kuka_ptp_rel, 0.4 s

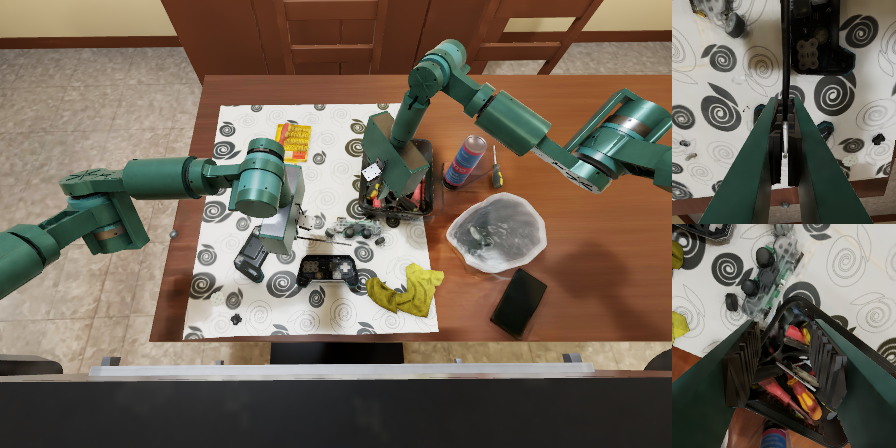R joints -43 83 47 -66 43 95 -66, 443 -98 146, -6 13 -99, 88 47 1, 33. L joints 34 90 -14 -86 -54 99 6, 332 99 137, 0 0 -100, -99 17 0, 4. Torso joints 33. Base. Head 0 66. Camera 64 3 800, 40 0 -92, -1 -100 0

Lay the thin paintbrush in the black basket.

R: PTP_REL {A1 -15.82, A2 -1.75, A3 3.75, A4 -29.47, A5 -2.78, A6 -1.98, A7 37.57}
R: GRIP(33.0)
L: GRIP(0.0)
